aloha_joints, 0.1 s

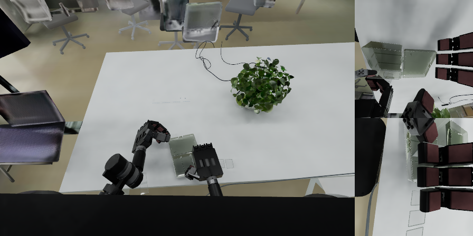R joints 94 -103 -107 -43 14 -38 -22, 423 -64 54, 38 84 -39, 76 -52 -38, 0, tips -16 95 158, -22 82 113, -25 101 90, -23 121 67. L joints 76 103 108 68 64 -27 74, 539 77 139, 61 -78 12, -45 -22 86, 59, tips -23 -99 157, -25 -155 168, -28 -181 147, -27 -199 118. Torso joints 13. Base. Camera 110 -2 933, 57 3 -82, 2 -100 -2
[1.333, 1.806, 1.876, 1.186, 1.112, -0.470, 1.284, 0.49, -0.023, -0.099, 0.157, -0.025, -0.155, 0.168, -0.028, -0.181, 0.147, -0.027, -0.199, 0.118, 1.634, -1.798, -1.875, -0.747, 0.248, -0.663, -0.382, 0.00, -0.016, 0.095, 0.158, -0.022, 0.082, 0.113, -0.025, 0.101, 0.090, -0.023, 0.121, 0.067, 0.013, 0.000, 0.000, 0.000]

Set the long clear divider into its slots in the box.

[1.333, 1.806, 1.876, 1.186, 1.112, -0.470, 1.284, 0.48, -0.023, -0.099, 0.156, -0.025, -0.154, 0.168, -0.028, -0.181, 0.147, -0.027, -0.199, 0.119, 1.645, -1.790, -1.907, -0.734, 0.302, -0.672, -0.407, 0.00, -0.017, 0.094, 0.158, -0.022, 0.083, 0.114, -0.024, 0.101, 0.090, -0.023, 0.121, 0.067, 0.013, 0.000, 0.000, 0.000]
